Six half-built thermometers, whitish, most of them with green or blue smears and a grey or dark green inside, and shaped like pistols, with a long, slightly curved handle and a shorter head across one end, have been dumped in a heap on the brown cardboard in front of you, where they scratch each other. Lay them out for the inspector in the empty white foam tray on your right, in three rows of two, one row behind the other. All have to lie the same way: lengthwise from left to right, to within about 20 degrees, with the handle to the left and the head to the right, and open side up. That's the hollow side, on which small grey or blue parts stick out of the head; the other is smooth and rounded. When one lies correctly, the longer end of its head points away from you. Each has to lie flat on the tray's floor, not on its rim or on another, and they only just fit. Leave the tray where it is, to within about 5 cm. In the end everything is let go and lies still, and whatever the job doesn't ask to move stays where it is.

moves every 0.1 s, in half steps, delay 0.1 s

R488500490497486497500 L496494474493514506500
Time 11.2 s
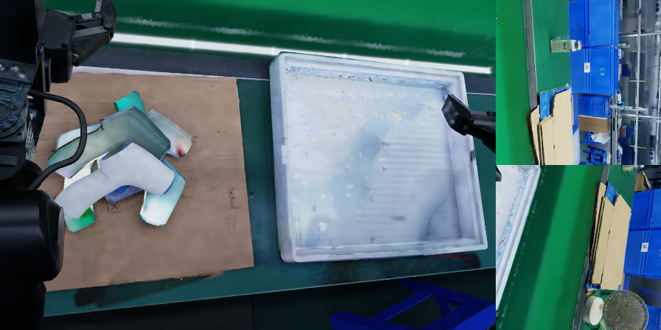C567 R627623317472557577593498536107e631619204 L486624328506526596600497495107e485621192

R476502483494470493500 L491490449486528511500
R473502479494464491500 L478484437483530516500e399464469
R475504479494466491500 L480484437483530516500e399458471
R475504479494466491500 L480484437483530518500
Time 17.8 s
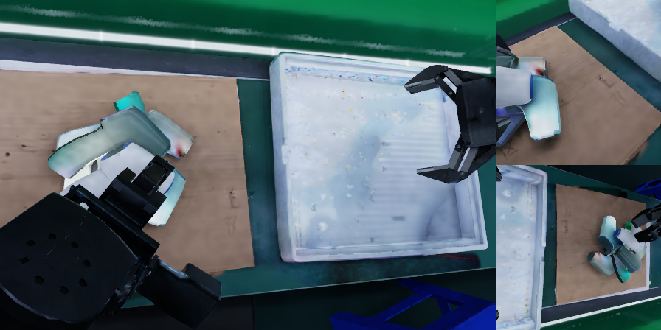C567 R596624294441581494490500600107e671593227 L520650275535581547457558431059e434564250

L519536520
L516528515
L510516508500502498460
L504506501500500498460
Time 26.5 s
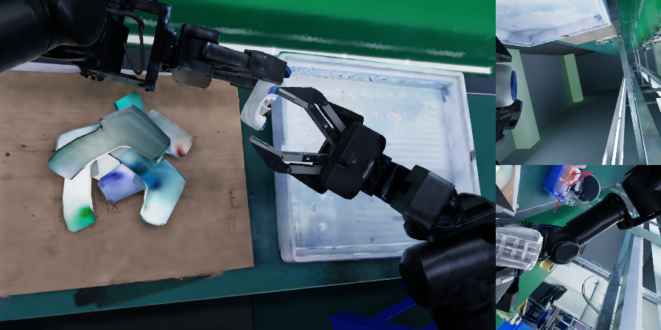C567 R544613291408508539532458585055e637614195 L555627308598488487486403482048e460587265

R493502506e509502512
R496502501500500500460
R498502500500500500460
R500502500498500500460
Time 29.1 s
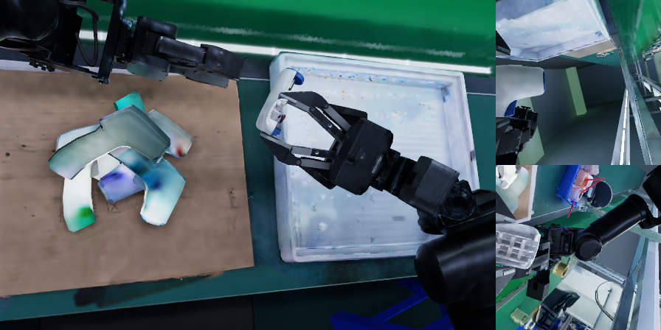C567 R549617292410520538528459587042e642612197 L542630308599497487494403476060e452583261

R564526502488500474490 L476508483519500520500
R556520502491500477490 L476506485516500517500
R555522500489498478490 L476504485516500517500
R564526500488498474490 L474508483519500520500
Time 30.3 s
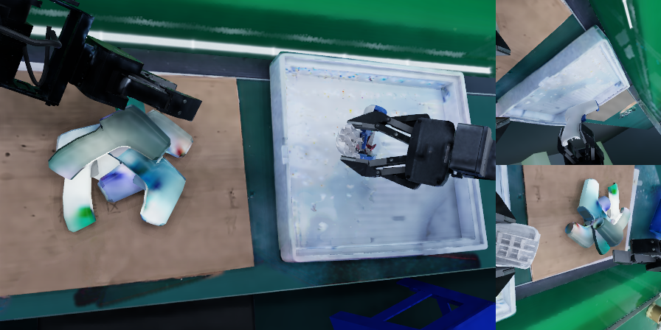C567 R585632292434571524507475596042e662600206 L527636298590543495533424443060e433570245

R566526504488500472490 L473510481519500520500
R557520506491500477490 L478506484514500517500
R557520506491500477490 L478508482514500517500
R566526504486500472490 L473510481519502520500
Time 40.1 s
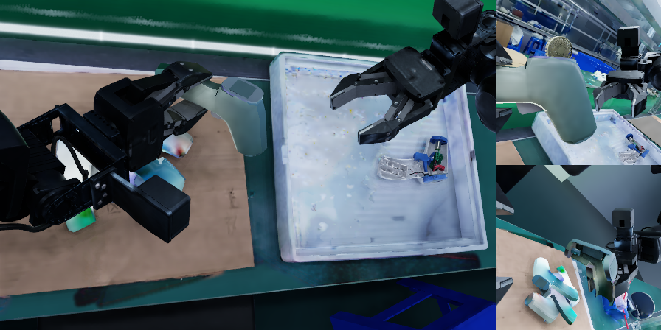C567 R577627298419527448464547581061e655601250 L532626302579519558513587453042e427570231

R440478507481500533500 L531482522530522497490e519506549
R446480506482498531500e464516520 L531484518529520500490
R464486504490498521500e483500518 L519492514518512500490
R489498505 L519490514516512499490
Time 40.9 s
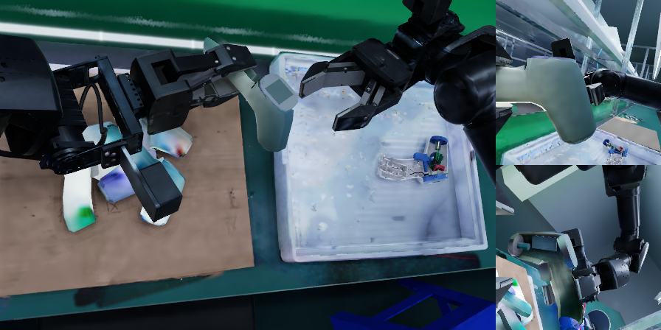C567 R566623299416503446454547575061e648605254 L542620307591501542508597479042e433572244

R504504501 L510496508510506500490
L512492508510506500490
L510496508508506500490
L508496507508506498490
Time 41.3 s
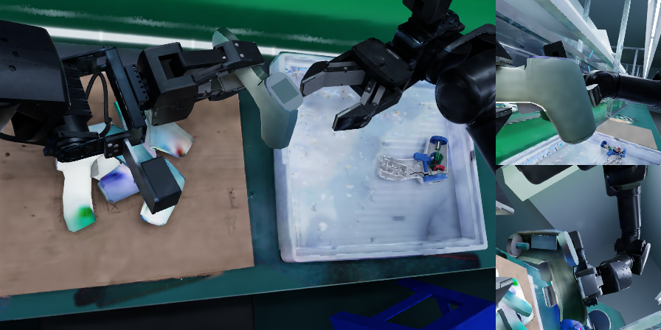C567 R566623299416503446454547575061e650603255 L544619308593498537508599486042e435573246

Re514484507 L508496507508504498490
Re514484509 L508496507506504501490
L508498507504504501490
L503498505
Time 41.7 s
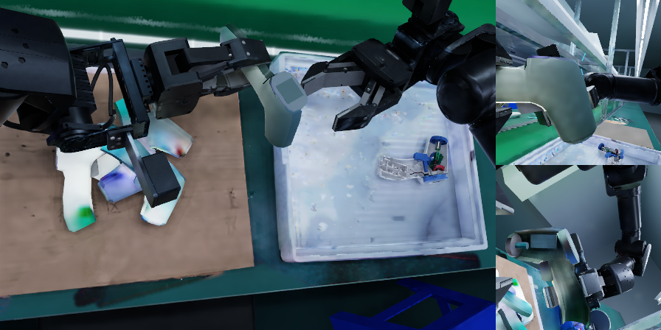C567 R566623299416504446454547575061e651602255 L545618309594496534508599490042e436573248

hold
hold
hold
hold
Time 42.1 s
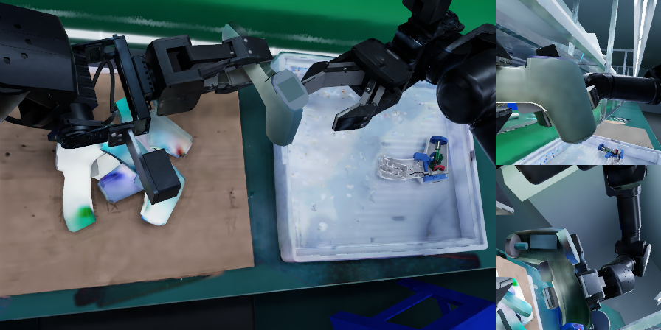C567 R566623299416503446454547575061e651602256 L546618309594496534508599490042e436573249

hold
hold
R478502484495496503500
R461502472493492508500
R454504469492492510500
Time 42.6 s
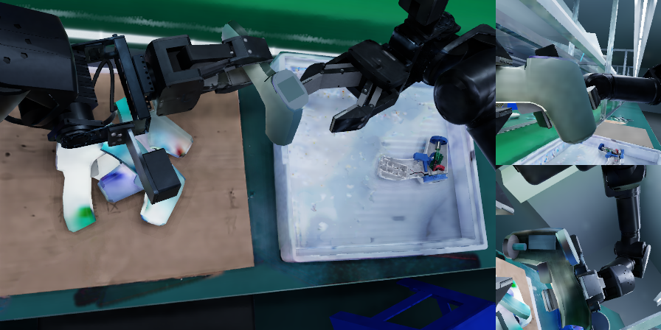C567 R564623298417501445452548574061e651602256 L546618309594496534508599490042e436573249

R473502481495496505500
R480502484
R480500484
R477500480e502498502
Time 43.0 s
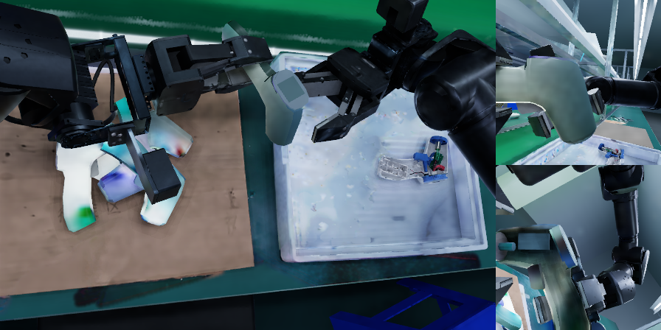C567 R558624294418498443449548571061e648604255 L546618309594496534508599490042e437573249

R480500484e503496503
R490500490
R492498492
R492498492
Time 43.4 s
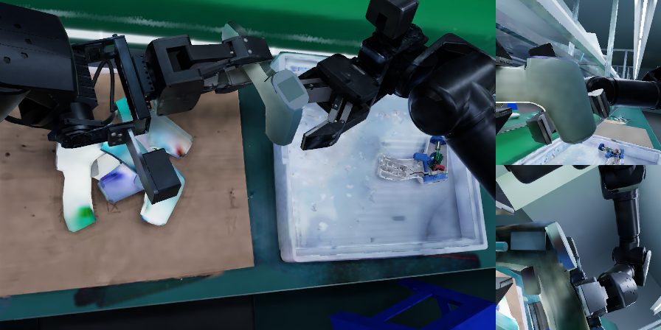C567 R555624291418497443449548571061e648604256 L546618309594496534508599490042e437573249

R492500492
R490500492
R490500490
R490500490
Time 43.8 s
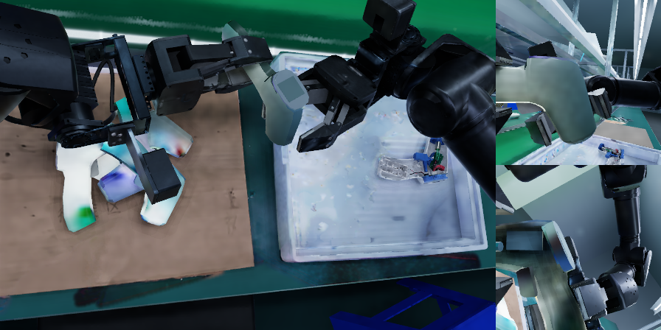C567 R553624290418498443449548571061e648605255 L546618309594496534508599490042e437573249

R494500493498498500460
R497500497498498500460
R500500498500498500460
R499498496500498500460
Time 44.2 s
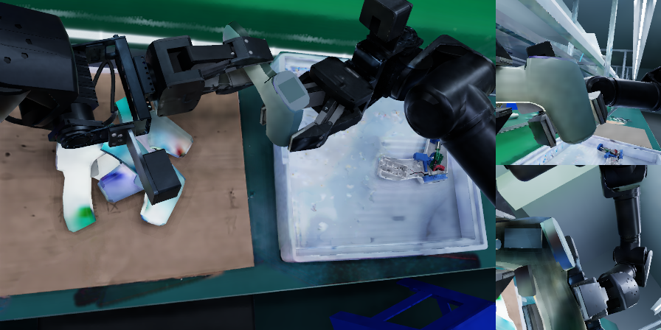C567 R553624290418498443449548571047e647605255 L546618309594496534508599490042e437573249

R499498496500500500460
R499500496500500500460
hold
hold
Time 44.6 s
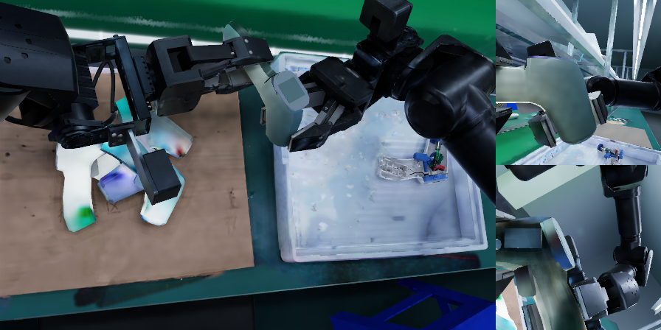C567 R553624290418498443449548571047e647605255 L546618309594496534508599490042e437573249

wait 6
L498502502500500500514
L498502502500500500514
L498502502500500500512
L501498496
L501498496
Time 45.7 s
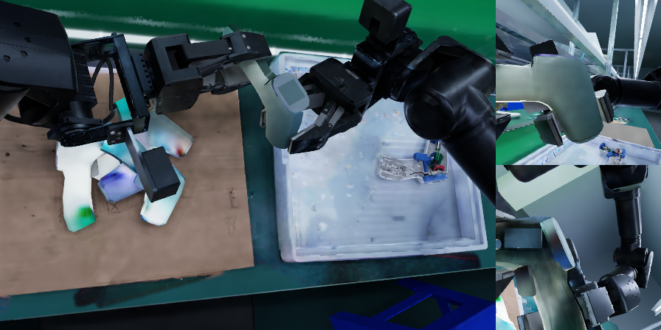C567 R553624289418498442449548571047e647605255 L545618309594496534507599490055e437573249

hold
hold
L479500490
L460502484
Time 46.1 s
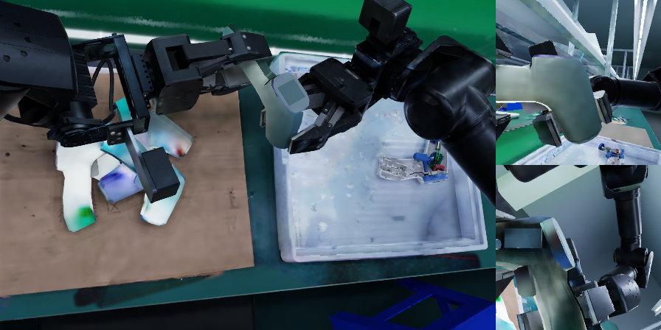C567 R553624289418497442449548571047e647605255 L544618308594495533508599490055e436572248

L447506483
L447506481
R518508496513492495490 L461514482493494514500
R537516492526484488490 L476524483484490528500
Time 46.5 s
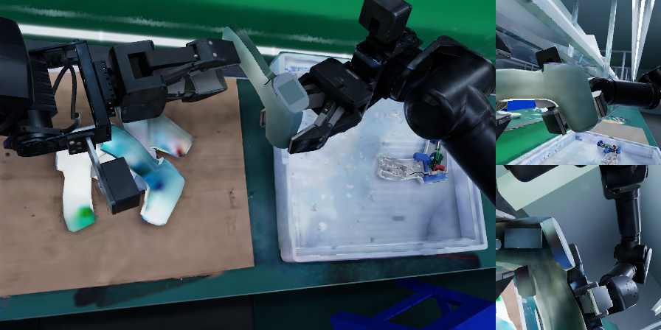C567 R553624289419499442448547571047e648604255 L535619305594498534506599489055e432570243

R548518494530480485490 L486518481482490529500
R548518494530480485490 L484518481482490529500
R545520492532482487490 L484520481482490531500
R547520490532480487490 L484518481482490531500
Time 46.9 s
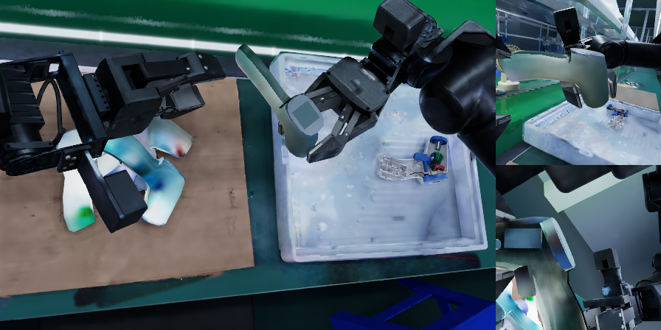C567 R562628288428520433443537573047e652600257 L532624302589524540485596476055e427565235

R549520489531480485490e533462511 L485518479482490529500
R547520492531482485490e535458511 L485518479482490529500
R550520493531480485490 L486520481482490531500
R547520492530480485490 L486518481482490531500
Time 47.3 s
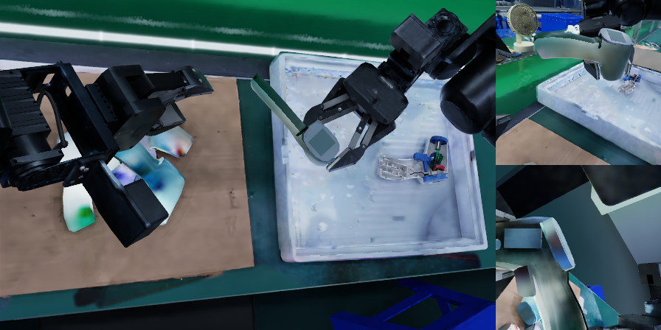C567 R571633286440542431436527572047e658593258 L528629298577549541466586462055e425562230

R547520492530480485490 L487518478482490529500
R549520491531480485490 L487518478482490529500
R547518492531482485490e532460497 L487520478482490529500
R547518490530482485490e532458497 L489520480482490529500e509494533
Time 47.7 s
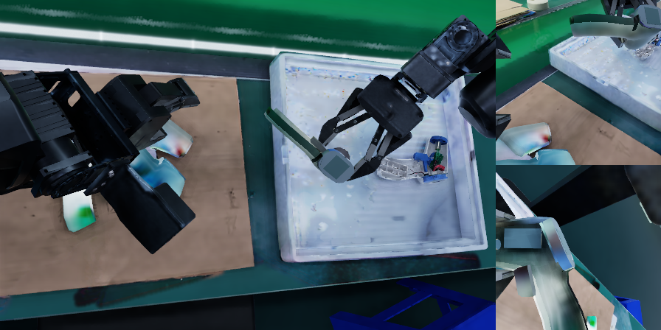C567 R581638284455562436429518568047e663588257 L524634294560571538451570448055e425561230

R551518491530480485490 L491520477480490529500e514496544
R549518491530480485490 L491518477480492531500
R547520492530480485490 L491518477482492531500
R547520490530482485490 L491520477482492529500
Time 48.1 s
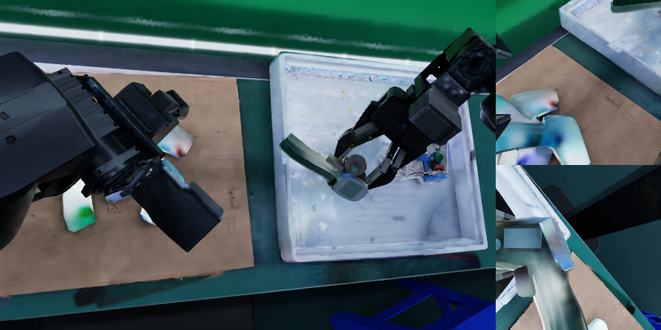C567 R590642283471580447421512560047e669581255 L520639290538587531442549434055e428561239

R549518489530482485490 L489522478482492529505
R548518487530480485490 L489522480482492531505
R548520487530480485490 L489520478482492531500
R548520485528480486490 L489520480482492531500
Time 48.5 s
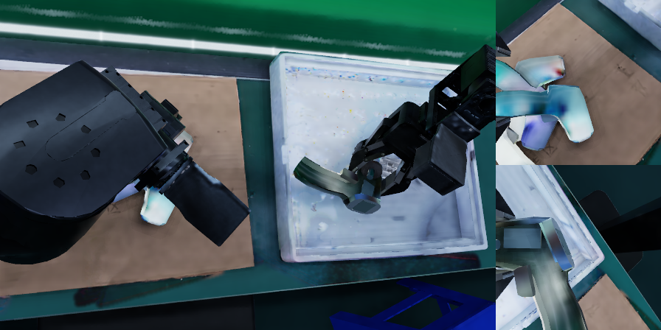C567 R600646282486592464415507551047e674576251 L516643286515597520439525425059e434563250

R530512487515490493490 L494514489489496517500
R524510489513492493490 L502506500
R529512494518488490490 L498502500
R530512489516488490490
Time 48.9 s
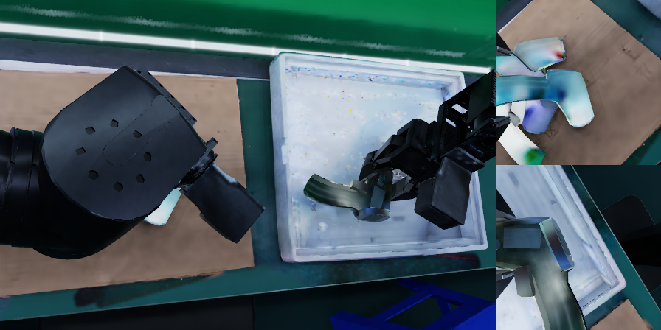C567 R606649281495597478411506545047e677571247 L516645284505599515439515422059e440564257

R518508490509492494490
R514506491507494496490
R515506495509494496490
R517506494507494494490
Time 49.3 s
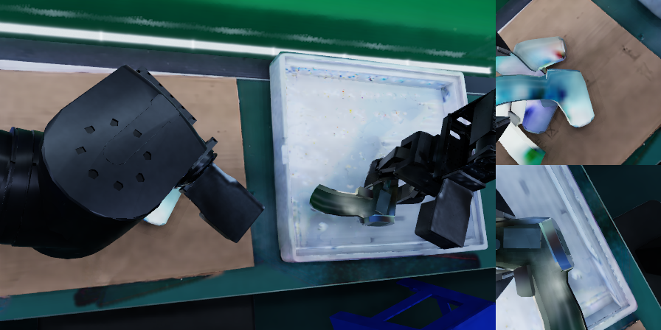C567 R610650280500599486409506540047e679569245 L516645284505599514439515422059e440564257

R513506493505494495490
R511506494505496497490
R511506494505496497490
R513504495505496497490
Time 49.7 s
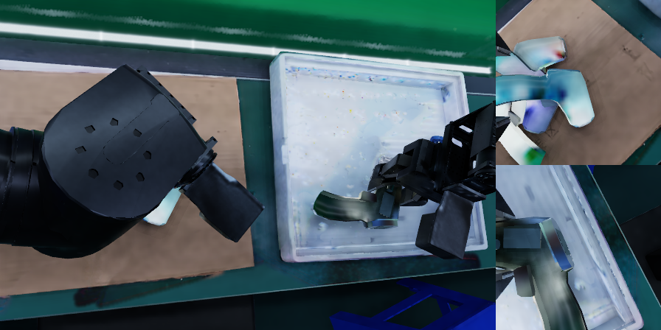C567 R613651280504600492407507537047e680567244 L515645284505599514439514422059e440564257

R511504495505496497490
R507502496
R503502495
hold
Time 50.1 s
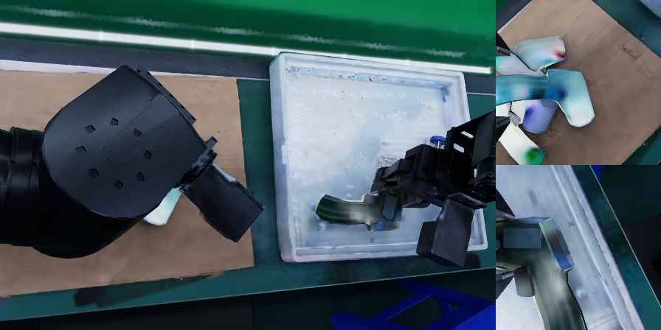C567 R614652280505600494407507535047e680566243 L515645284505599514439514422059e439564257

hold
R502524500 L497530503497500497495
R502548498500500502490 L495560507496502493495
R501546494 L491558504495500495500
R503542493 L494552501
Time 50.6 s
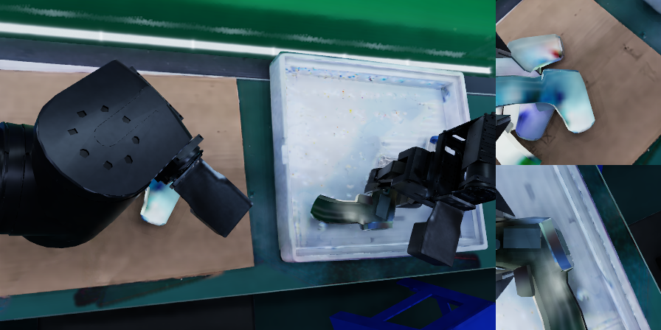C567 R614657280504600495407506535047e680568243 L515652286509599513439516423055e439566256

R502548498 L501554504
R499542494 L504550499
R499532494 L503540497
R500516498500500500514 L502522498500500500460
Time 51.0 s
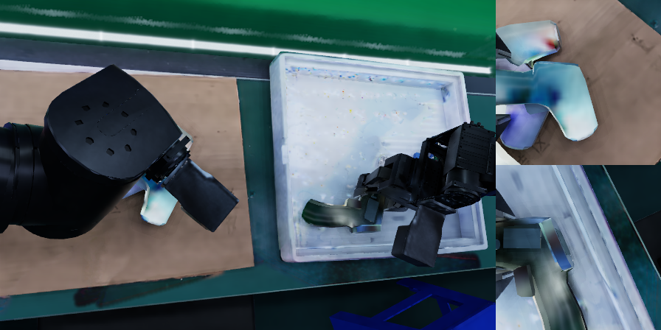C567 R614665280504600495407506535047e678572243 L515661287509599512439515422055e441570256

R500506498500500500508 L500508498500500500460
R500502498500498500505 L499504494498500500460
L496506491498500500460
L496506493498500500460
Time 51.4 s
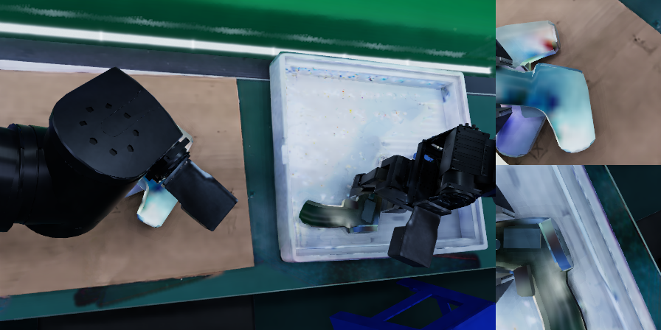C567 R614667279504600495407506535055e678573243 L516662288509599513439516423042e441571257

L498506492498500500460
L498504492
L496504493
R500470500 L496504493
R498440502 L498504492
R500450508 L498504492
R499450513500502500500 L498492492
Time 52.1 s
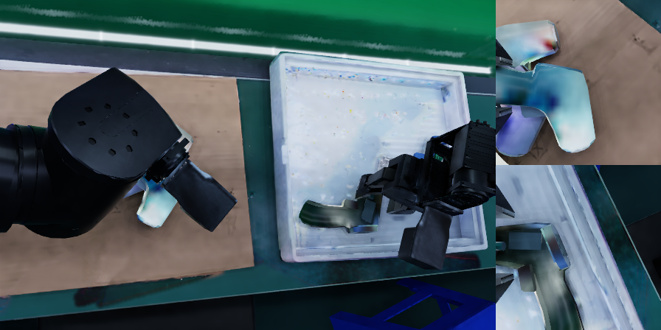C567 R614659279504600495406506534055e679570243 L516662287510599513439516423042e441571256

R494436511 L499480494
R492432520502502502500 L500474500
R490454519491510506500 L502452508
R489472517481516508500 L504440507
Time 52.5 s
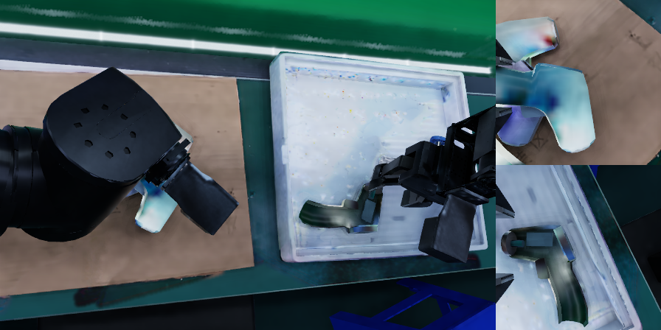C567 R612650280503599490407506536055e680566244 L515659285508599511439514422042e440569256

R490480521485512507500 L506442511e495468505
R490484519489508506500 L504454509e495472505
R491488516491508504500 L502460508
R493490514493508504500 L501466506
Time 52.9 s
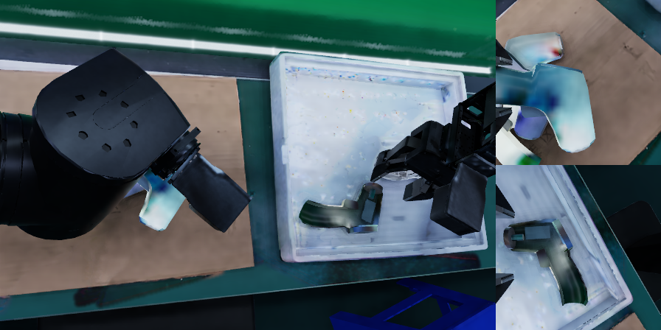C567 R610646282497598479410506543055e679568246 L515650286509599511439514422042e439564256

R494492511495506503500 L504470507
R496492509495504503500 L504474507
R495494507 L503478505
R497494507498502500500 L503480505
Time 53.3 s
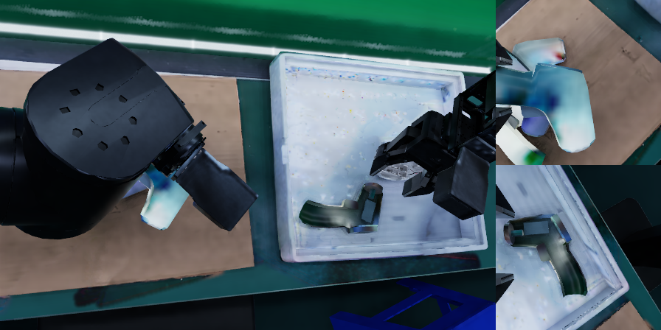C567 R609645283493596474412506546055e678569247 L515646286509599511439514422042e438562256

R497494505496504501500 L503482505
R497494507 L503484505
R497494507498504502500 L503484505
R497496507 L503484505
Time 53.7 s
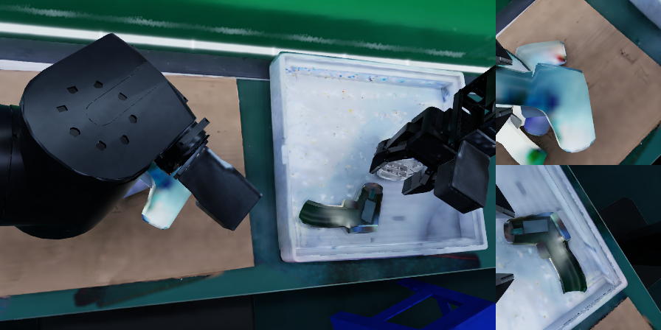C567 R608644284492596472412506548055e678569248 L515643286509599511439514422042e437561256

R499498506 L501488506
R499496504 L501492506
R500496502 L503494503
L503494503
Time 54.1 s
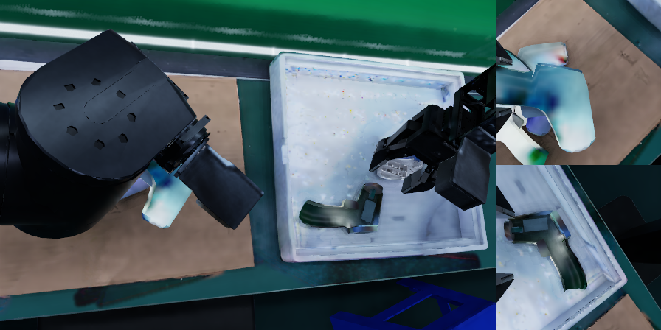C567 R608644284491596472413506548055e677569248 L515642286509599511439514422042e437561255

L503494503
L503496503
L503498503
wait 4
R481490506485508505500 L510492510508502488490
R462482514472518512500 L520484518515506476490
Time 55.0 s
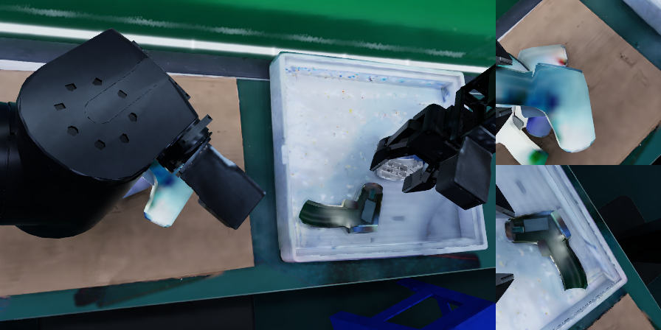C567 R608643284490595470413507549055e677570249 L516641287511598513439517423042e437560254

R452480525472522514500 L520482516516506472490
R454478522472520512500 L522482516516506470490
R452478523472520514500 L522482516516506470490
R452478523472520514500 L520484516516506472490
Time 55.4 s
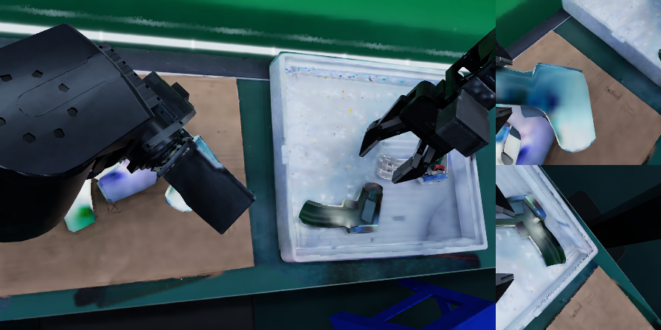C567 R599639287476585452421511560055e672576254 L522637291533591525441540430042e431560246

R453478521470520513504 L518486517516506472490
R451478521470520515500 L518486517516506472490
R451478521472522514505e475510528 L516486519516506472490
R453478521472522512500e477504528 L516486519516508472490
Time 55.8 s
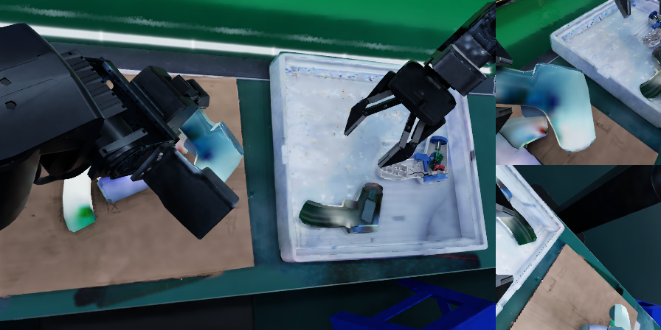C567 R588633291457567439430518569058e666581260 L528632296556575535450564442042e428561238

R458478522472520512500 L516486519516506472490
R453478521470520513500 L516486519516506472490
R453480521470520513500 L518488517514506472490
R453478521470520515500 L516488519514506472490
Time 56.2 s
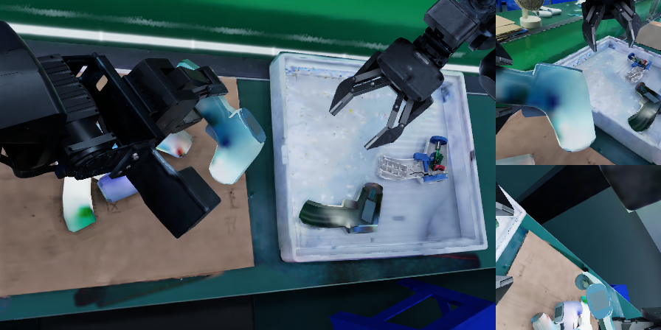C567 R580629295444551434438527574060e662583264 L533627299571559540461579453042e427562236

R453478521470520515500 L520486518516508472490
R453480519470520513500 L520488518516508472490
R455480518472520512506e480510513 L520490518514508472490
R461482517474518512506e484508510 L518490515513506477490
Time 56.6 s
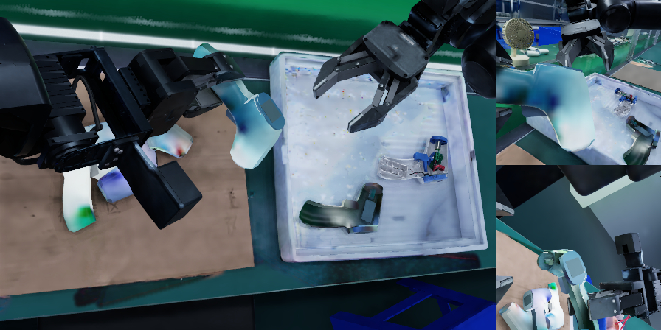C567 R571623299430530435446537575060e657587266 L537623303584536541478591466042e428564238

R474492512483512506500 L510496510509504484490
R486500503493506504500 L512496510509504484490e511504524
R496502499 L515492511510504481490e514506528
L514494509509506486490
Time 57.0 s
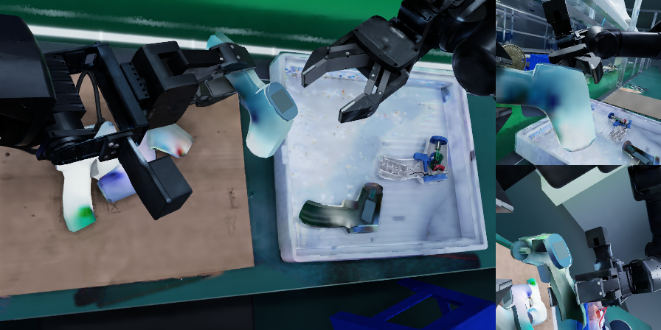C567 R566621301424520438450543575065e655588267 L541620306589519541491596475042e430566242

L506500507505504493490
L505502505505502493490
L507496505506502490490
L509498502504502491490
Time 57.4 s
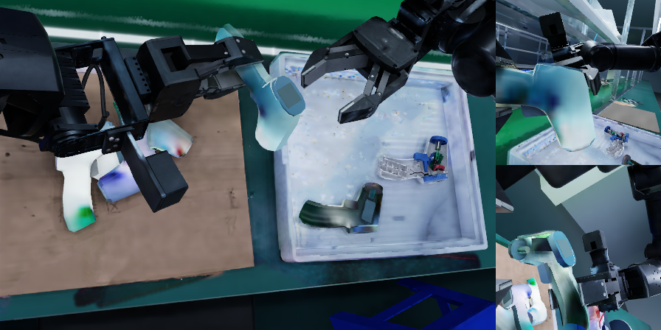C567 R566621301424519438450543575065e655588267 L542618308591510539498598480042e433567245

Re501490506 L507498505504502491490
Re504490507 L507500505504502491490
R504502501 L505500505504502491490
L504500501503502493490
